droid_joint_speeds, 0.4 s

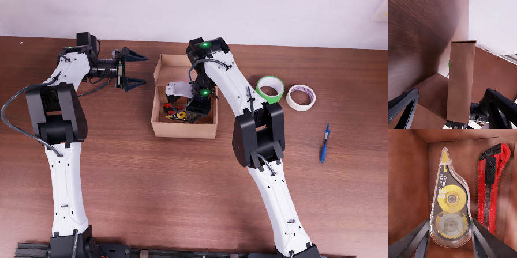R joints 25 154 146 -86 -20 -65, 420 16 60, -20 28 -94, 98 3 -20, 47. L joints 8 155 130 -49 71 -40, 560 182 85, 24 -92 -30, 45 -17 88, 79. Camera -4 -18 802, 45 3 -89, 5 -100 0

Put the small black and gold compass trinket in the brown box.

[-0.01, 0.07, -0.10, 0.07, -0.06, -0.02, 0.96, 0.00, 0.00, 0.00, 0.00, 0.00, 0.00, 0.14]
